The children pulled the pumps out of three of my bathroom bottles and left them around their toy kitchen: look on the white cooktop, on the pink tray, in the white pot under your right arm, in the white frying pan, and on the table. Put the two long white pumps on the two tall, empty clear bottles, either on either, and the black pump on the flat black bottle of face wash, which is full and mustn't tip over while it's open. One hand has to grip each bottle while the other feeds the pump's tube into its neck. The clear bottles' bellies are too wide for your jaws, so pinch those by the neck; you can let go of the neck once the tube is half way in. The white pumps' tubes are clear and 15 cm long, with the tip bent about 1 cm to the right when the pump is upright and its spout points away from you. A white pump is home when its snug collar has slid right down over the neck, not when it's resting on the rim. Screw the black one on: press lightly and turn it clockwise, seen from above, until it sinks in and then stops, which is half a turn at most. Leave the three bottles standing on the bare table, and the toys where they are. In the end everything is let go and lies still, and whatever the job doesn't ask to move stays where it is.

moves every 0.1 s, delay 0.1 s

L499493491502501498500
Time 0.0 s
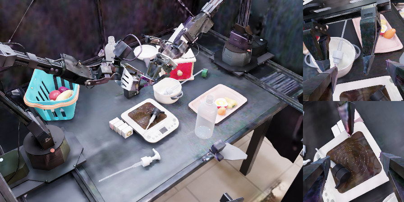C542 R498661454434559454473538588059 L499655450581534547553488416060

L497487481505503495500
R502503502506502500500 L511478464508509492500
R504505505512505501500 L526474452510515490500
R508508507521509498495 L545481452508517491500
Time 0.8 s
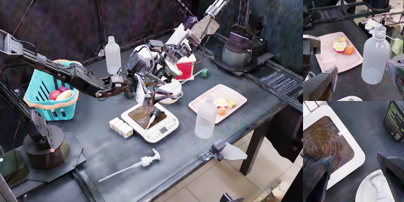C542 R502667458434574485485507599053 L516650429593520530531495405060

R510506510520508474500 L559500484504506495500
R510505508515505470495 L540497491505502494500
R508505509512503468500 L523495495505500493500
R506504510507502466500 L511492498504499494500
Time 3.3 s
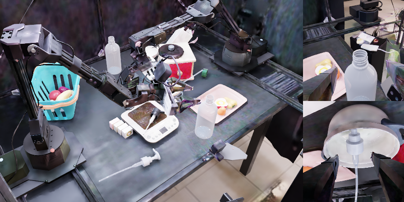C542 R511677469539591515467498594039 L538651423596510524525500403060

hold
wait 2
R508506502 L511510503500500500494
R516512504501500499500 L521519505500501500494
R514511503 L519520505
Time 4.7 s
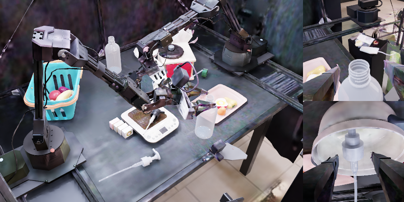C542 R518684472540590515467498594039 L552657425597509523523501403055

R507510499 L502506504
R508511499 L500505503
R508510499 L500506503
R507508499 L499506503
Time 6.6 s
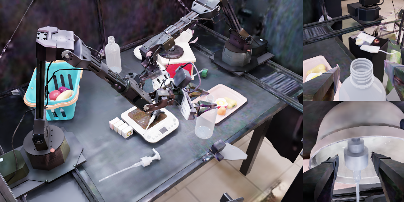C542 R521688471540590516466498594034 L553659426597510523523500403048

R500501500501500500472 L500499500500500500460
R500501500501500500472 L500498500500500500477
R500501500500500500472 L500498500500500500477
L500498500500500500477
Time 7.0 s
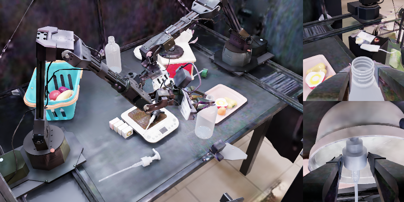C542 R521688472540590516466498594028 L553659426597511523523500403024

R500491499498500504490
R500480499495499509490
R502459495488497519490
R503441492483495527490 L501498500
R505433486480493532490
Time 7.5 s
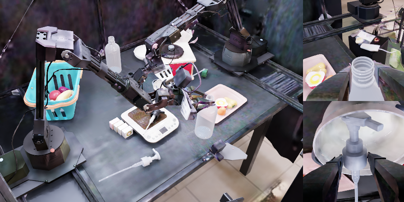C542 R521681471527596510465501594028 L553659426597511523523500403024

R508433484480492533490
R511436479479491532490 L501498499
R512439476478490531490 L501498500
R514441472478489530490
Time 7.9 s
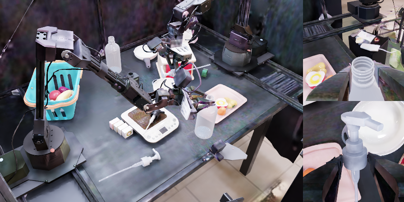C542 R525657465489598486454508588028 L553659426597512523523500403024

R515441470478488529490
R518442466477487529490
R519444464477487528490
R521445460476486527490
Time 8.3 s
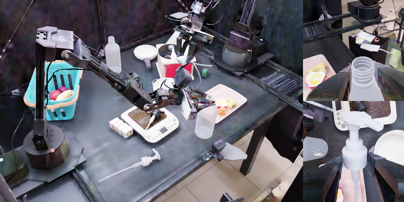C542 R531636454461582457438512578028 L553659426597511523523500403024

R523447457476485526490
R524449455476486526490
R525450454475486526490
R525456454475487525490
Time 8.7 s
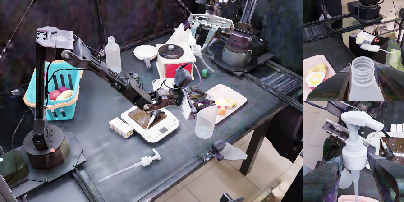C542 R540617439450550429422509562028 L553659426597511523523500403024

R524461455474487524490
R519475465478489521490
R513490475481492518490
R504501486487497511490
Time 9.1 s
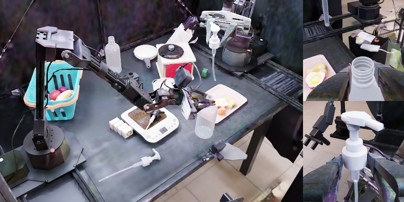C542 R549604426454513412412501547028 L553659426597511523523500403024

R500507493491499507490
R499508496496500503490
R499507498
R499507498
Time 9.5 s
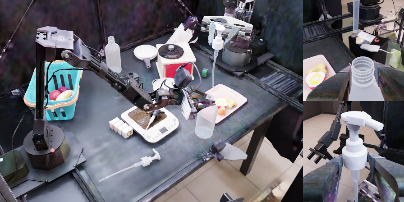C542 R550604424455499411411499545028 L553659426597511523523500403024

R499508498
R499507498
R499508498
R498505499
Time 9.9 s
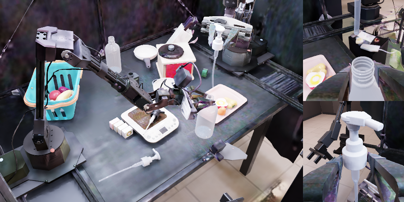C542 R550604424455499411411499545028 L553659426597511523523500403024

R499503499
hold
hold
hold
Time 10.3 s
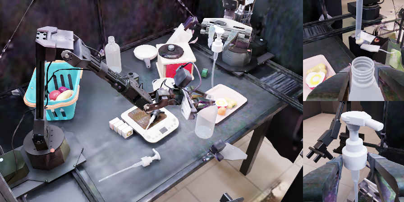C542 R550605423455499411411498545028 L553659426597511523523500403024

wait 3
R499503500
R497507500
R497509500
R496510499499500500490
R497510499
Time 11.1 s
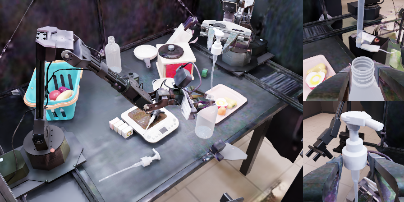C542 R549608423455499411411498545028 L553659426597511523523500403024

R497510499
R498510500
R499510501
R500513501
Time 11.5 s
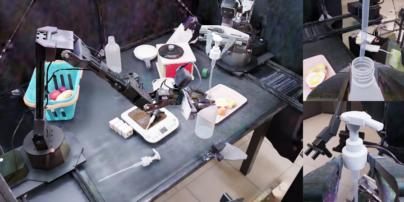C542 R549611422456498410410498544028 L553659426597511523524500403024

R501514500
R502518501
R503521501
R505524501
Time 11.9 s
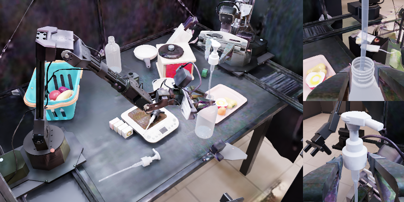C542 R549616423455499411411499545028 L553659426597511523524500403024

R505527501
R506530501
R506531501
R506530500500500502490
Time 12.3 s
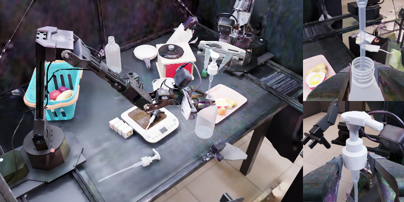C542 R549626423455499411411499545028 L553659426597511523524500403024

R505530500
R505525499500500503490 L499501500500500500527
R504522499501500504490 L500500500500500500527
R504519499502499506490 L499500500500500500522
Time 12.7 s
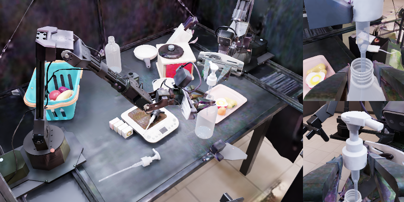C542 R550636423455498411411496546028 L553658426597511523524500403036

R505517499502499506490 L500501500
R504517499502499506490 L491499497
R504515499501500506490 L484498495
R504511499501500504490 L483499494
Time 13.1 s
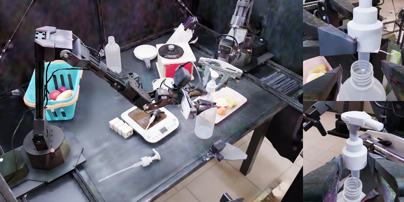C542 R550643423455496411411489545028 L552657426597510523524500403049

R504508500501499503490 L484502494
R504506500 L485503494
R503505500501500502490 L486504495
R502505501501500502490 L488503495
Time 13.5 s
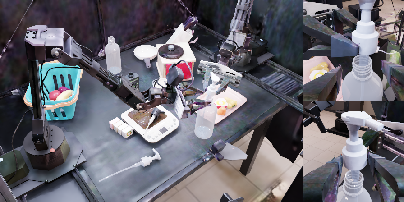C542 R551646422455496411412486545028 L548656425597510524524500403049

R503504500 L489504494
R503505500500499502490 L489505495
R503505500 L490504494
R502503500501500502490 L492506495
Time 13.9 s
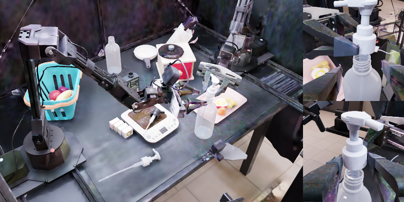C542 R551647422456495411412484545028 L544655424597509524524500403049

R502501500 L494506496
R502500500 L496508496
R503500500 L497507496
R503501500 L498507496
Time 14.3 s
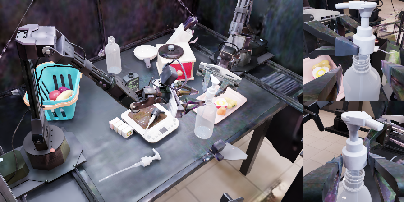C542 R551648422455495411412483545028 L543654424597509524524500403049

R503501500 L498507496
R502499500 L498506497
L499505497
R499498501 L500503498
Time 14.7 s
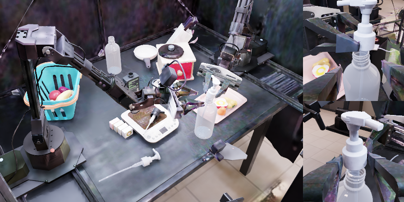C542 R552648422456495411412482545028 L542655424597510524524500403049

L501501498
hold
hold
R500497500 L500502500
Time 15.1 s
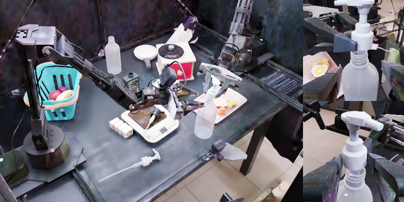C542 R552648422456495411412482545028 L542656423597511524524500403049

L500502500
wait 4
R500503501
R501506502
R501508503
R500510502
R500509501
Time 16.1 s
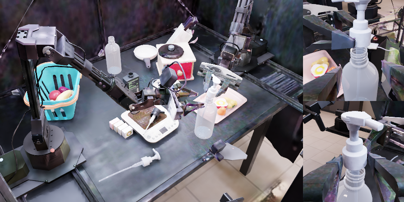C542 R552648423456494411412482545028 L542656423597511524524500403049

R499508500
R499507500
R499507500
R499506501
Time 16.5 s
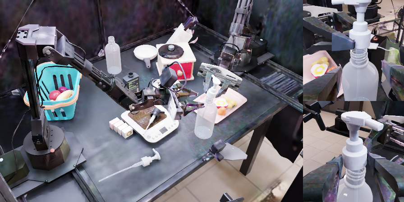C542 R552649423456494411412482545028 L542656423597511524524500403049

R499505501
R500503500
hold
hold
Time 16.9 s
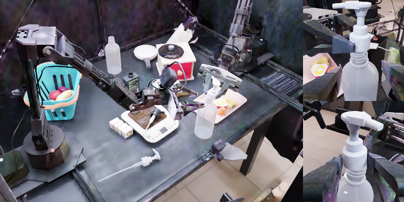C542 R552650423456495410412482544028 L542656423597511524524500403049

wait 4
R498500501
R496500502500502500490
R495500502
R495501503500503500490
R496500502
R498500501
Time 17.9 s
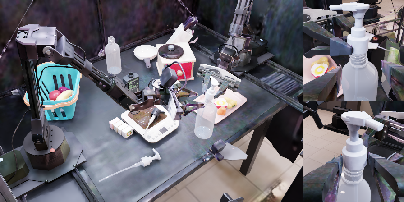C542 R551650424454495412413482546028 L542656423597511524524500403049

R499502500
R499504500501500500490
R499505500500500496490
R500506499498499493490
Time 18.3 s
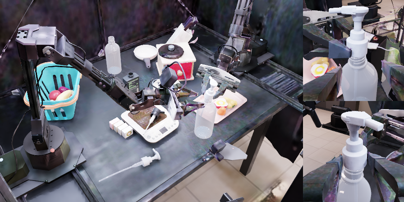C542 R550651424453496412413483547028 L542656423597511524524500403049

R500506499497500490490
R500506500496500490490
R500506499497500492490
R499506500498500493490
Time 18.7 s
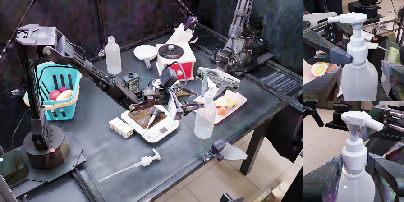C542 R550653424453498412412492547028 L542656423597511524524500403049

R500506500500500496490
R500507500
R500506500
R500505500
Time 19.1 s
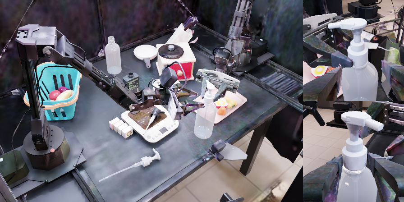C542 R550655424453499412412497547028 L542656423597511524524500403049

R500505500
R500505500
R500505500
R500506500
R500500500500500500490
R500500500
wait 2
R500501500500500500504 L494504496497500505500
L488509491494501511500
R500501500501500500520 L477513483488501519500
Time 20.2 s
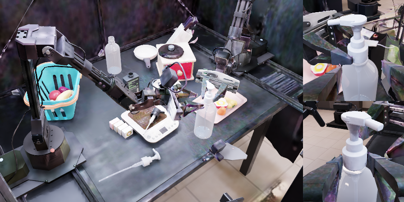C542 R550655424453498412412497547028 L542658423596515523524500403049

R500501500501500500520 L469517476484501526500
R506500515501500499514 L464521472483500530500
R511497531 L462523472483500532500
R496488545501506499500 L463521472484499533495
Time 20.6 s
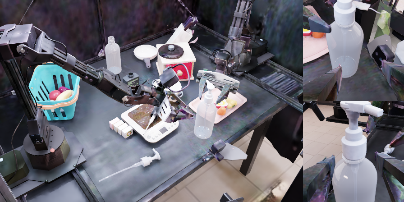C542 R552658427453502412412497547048 L531665415586548517525490404049

R477481552501511499500 L467517473485499532495
R459480558501516499500 L469515476488499533495
R451481559500518499500 L470515476489498533500
R449483559500520499505 L471514477490497534500
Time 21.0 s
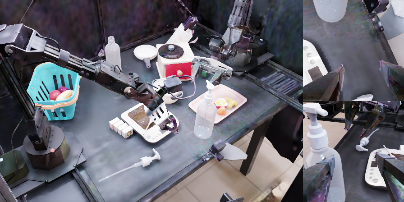C542 R543653444441505419419497559048 L517673405559581507532485406044

R449484559500520500505 L471516477491498535500
R449486559500520500500 L473515479493498535500
R449486559500520500500 L474515479494498536500
R448487559499521500500 L477513482496499533495
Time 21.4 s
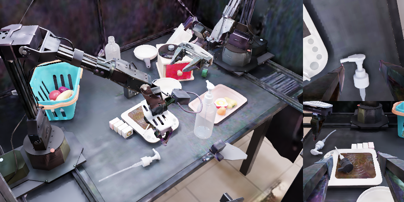C542 R524650465423507437436497577052 L506678397520598499540491409043

R448487558499520501500 L479510484497499529495
R446486557499520501500 L486506489498499521500
R445486557499519501500 L491503492499499514500
R445489556500518500505 L497500496500500507500
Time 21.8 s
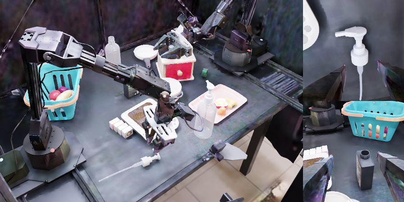C542 R506648486410509458458497591052 L499681392488599495542501409039

R444492557500518500505 L499498498
R444494557500517499500 L500498499
R444496557500516499500 L500498499
R450497552500514499500
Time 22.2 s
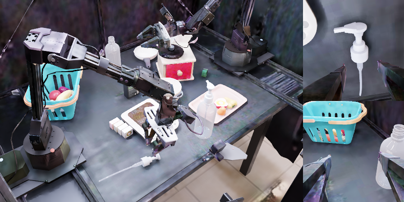C542 R487648507403512479479497598057 L498682392484599495541502409039

R455499546500511499500 L501498499
R467498531499507500500 L501498499
R476496521499505501500
R486492509
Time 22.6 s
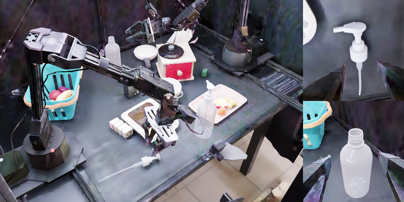C542 R474651522402516492492497600057 L498681392484599495541502409039

R492490502
R495489500
R496490500
R496489500
R496489500
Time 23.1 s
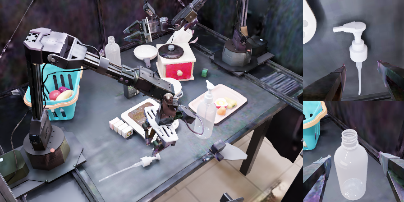C542 R472651523402516493493498600057 L498681392484599495541502409039

R497490500
R498494499
R499494499
R500497500
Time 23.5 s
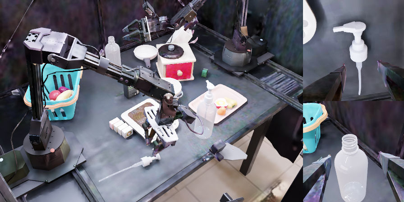C542 R472650523401515493493498600057 L498681392484599495542502409039

R500497500
R500497500
R500497500
hold
R500498501
hold
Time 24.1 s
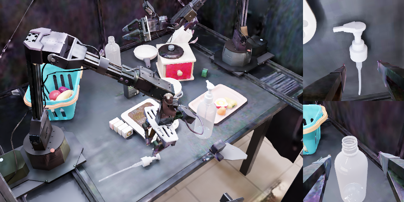C542 R472649523401514494493498600057 L498681392484599495542502409039

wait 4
R489509495 L495510498
R479517491500498500500 L492517496499499501500
R482518492 L490517496
R482518491501498499495 L488519496
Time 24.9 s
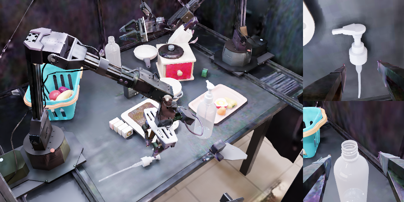C542 R467650523401513493493498600057 L498683391485599495542502409039

R481516492501499499495 L488521495
R484516492 L489519495
R485512493 L490517496
R486510495 L492515497
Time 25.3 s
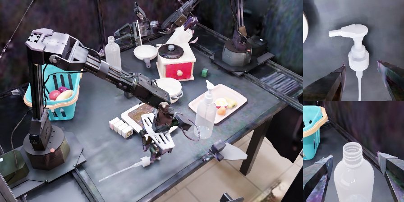C542 R461653521401512492492498600053 L496688390485599494542501409039

R487509495 L492514498
R490509496 L492513498
R495508496 L493512498
R498508496 L493512498
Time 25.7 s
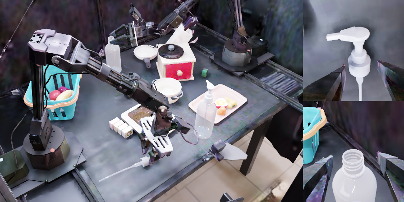C542 R457654520401512492492498600053 L495691390485599494542501409039

R499508497 L492513498
R500508497 L492513498
R501508496 L492511499
R500507496 L493508499
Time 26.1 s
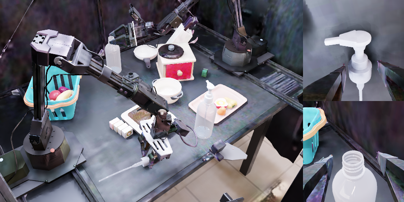C542 R457654520401512493492498600053 L495694389485599494543501410039

R500505497 L494506499
R501505498 L494505499
R500502500 L494504499
L495503499
